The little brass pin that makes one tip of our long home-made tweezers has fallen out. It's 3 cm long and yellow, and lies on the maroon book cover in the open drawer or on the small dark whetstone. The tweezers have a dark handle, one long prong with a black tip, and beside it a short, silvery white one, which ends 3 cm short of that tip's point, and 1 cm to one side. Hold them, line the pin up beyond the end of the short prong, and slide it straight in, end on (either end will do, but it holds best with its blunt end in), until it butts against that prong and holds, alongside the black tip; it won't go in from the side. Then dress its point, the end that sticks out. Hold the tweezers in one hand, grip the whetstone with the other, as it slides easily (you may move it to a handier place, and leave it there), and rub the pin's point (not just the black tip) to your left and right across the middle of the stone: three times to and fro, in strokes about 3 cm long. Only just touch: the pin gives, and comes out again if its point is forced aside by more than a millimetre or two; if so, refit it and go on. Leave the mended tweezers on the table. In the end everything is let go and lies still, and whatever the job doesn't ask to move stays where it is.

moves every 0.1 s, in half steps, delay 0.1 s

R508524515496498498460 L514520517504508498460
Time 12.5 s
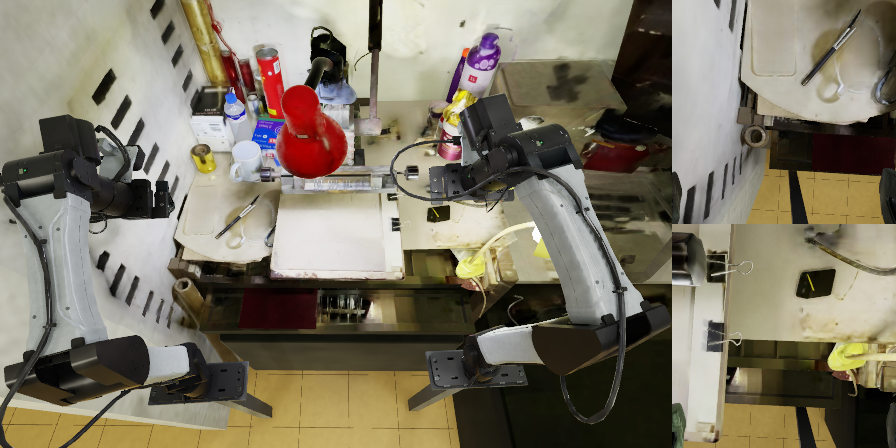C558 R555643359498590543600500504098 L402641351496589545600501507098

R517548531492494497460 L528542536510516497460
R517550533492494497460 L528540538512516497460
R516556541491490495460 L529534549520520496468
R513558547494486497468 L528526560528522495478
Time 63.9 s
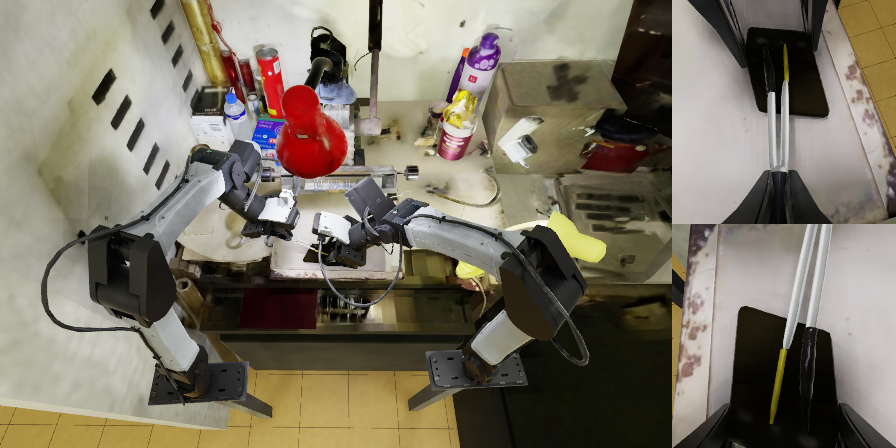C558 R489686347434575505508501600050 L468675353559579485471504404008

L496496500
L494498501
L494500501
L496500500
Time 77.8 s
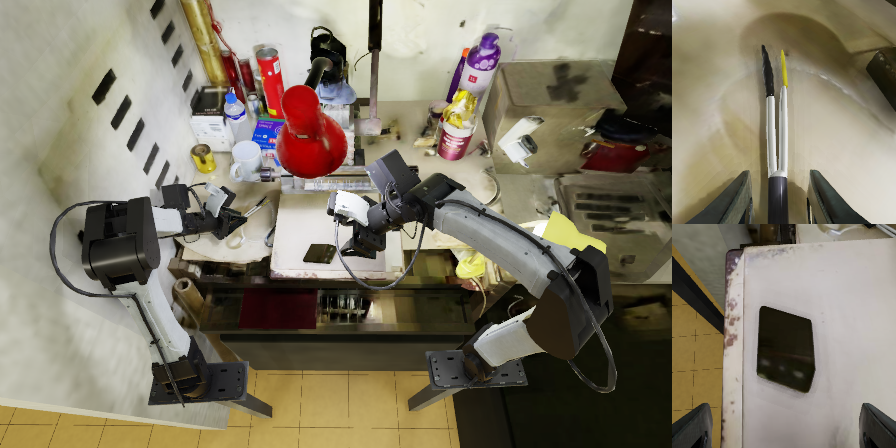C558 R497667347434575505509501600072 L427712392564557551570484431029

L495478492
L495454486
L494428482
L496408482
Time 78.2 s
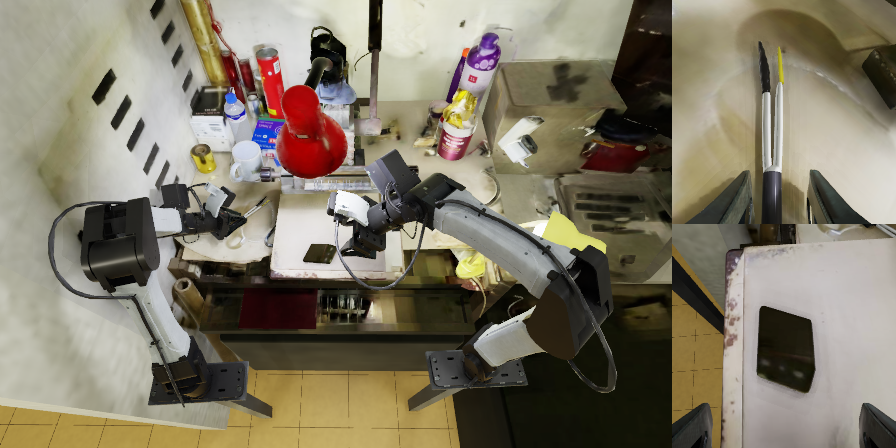C558 R497667347434575505509501600072 L427711391564559550570483431029

L494398482
L495426488
L493452495
L492474497
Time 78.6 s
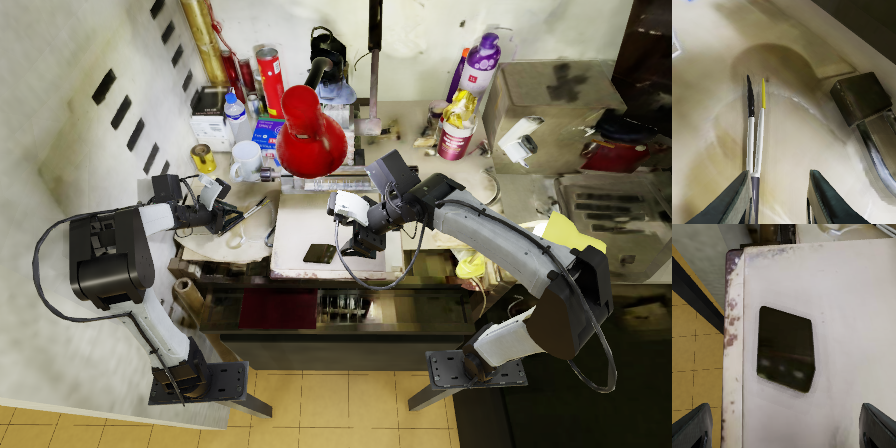C558 R497667347434575505509501600072 L427700388563559550571483431029

L492480499
L492478503
L493476507506500501500
L497476508506500501500
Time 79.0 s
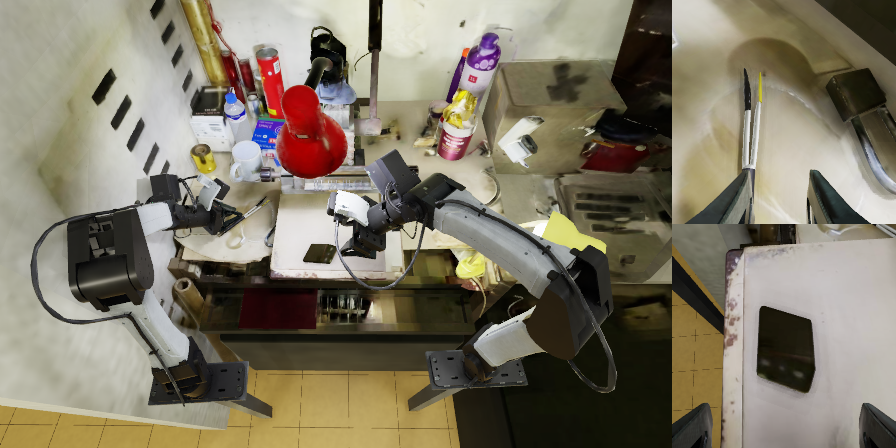C558 R497667347434575505509501600072 L426699387563560549571481432029

L499484506
L500492502
hold
hold
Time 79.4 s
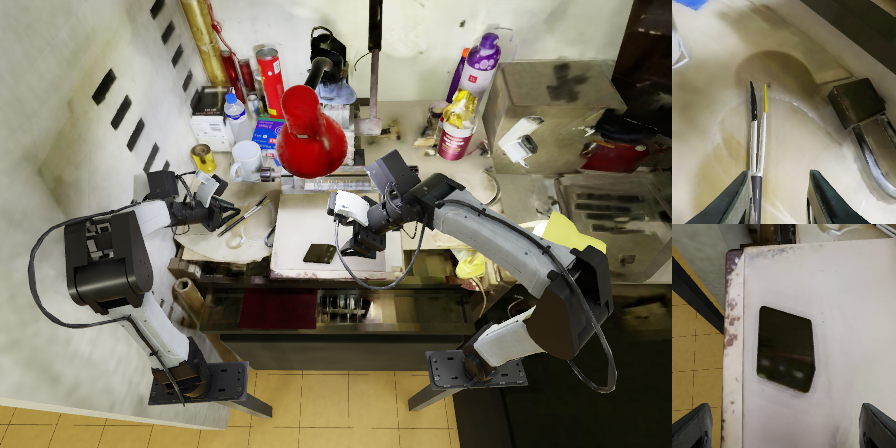C558 R497667347434575505509501600072 L426697388563559551571483431029

hold
hold
hold
hold
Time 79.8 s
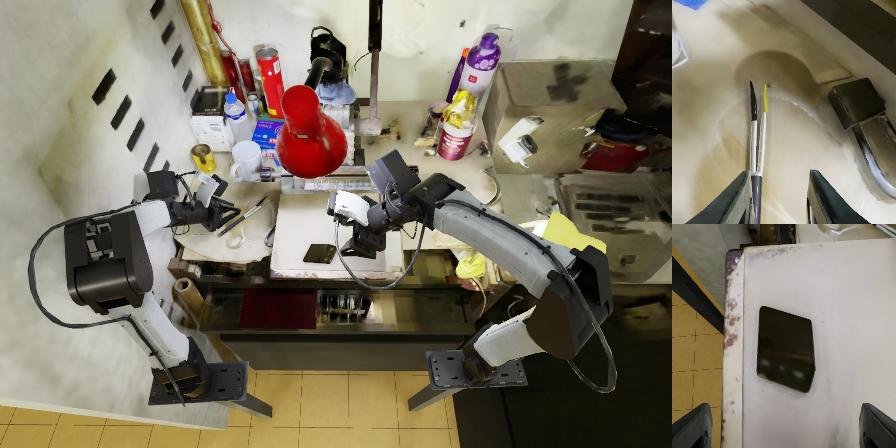C558 R497667347434575505509501600072 L426697388563559551571483431029

hold
hold
hold
hold
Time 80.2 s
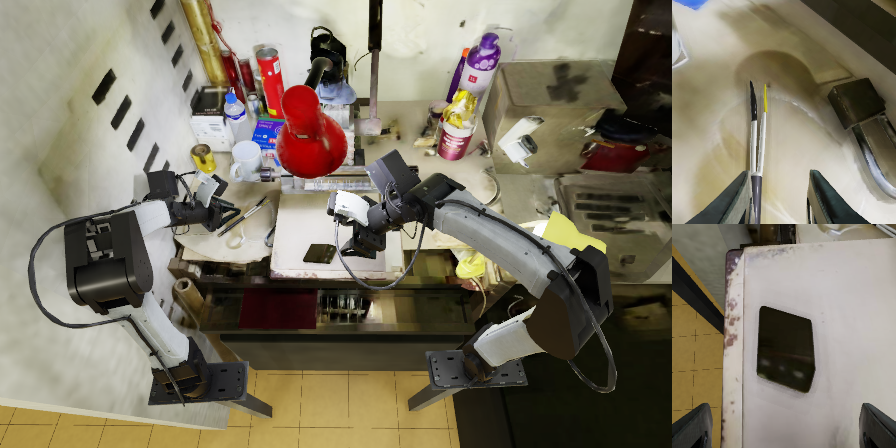C558 R497667347434575505509501600072 L426697388563559551571483431029

hold
hold
hold
hold
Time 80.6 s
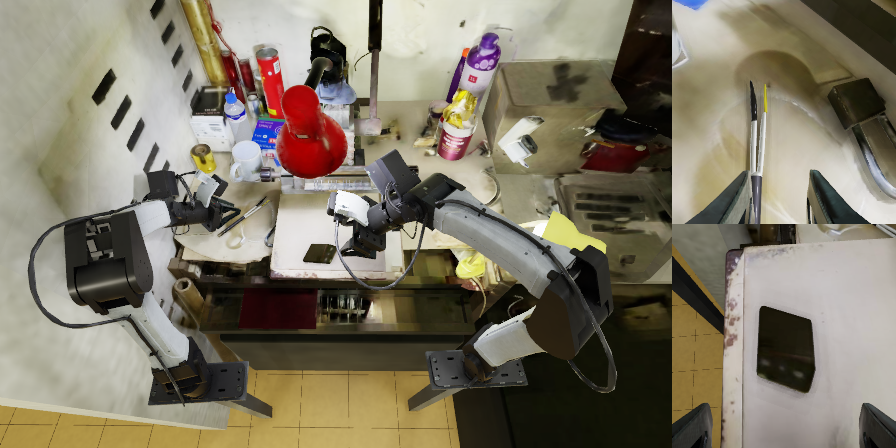C558 R497667347434575505509501600072 L426697388563559551571483431029

done
